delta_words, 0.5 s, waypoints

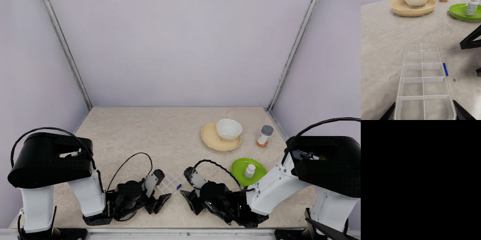R 28 609 340, -60 47 65, -73 0 -68, 47. L -68 638 353, 66 45 60, 67 1 -74, 66. Camera 653, 0 63 77, 100 0 0

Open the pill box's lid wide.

R left 19 down 35 away 6 tipaway 1 tipleft 1 close 1 L tipaway 0 close 6
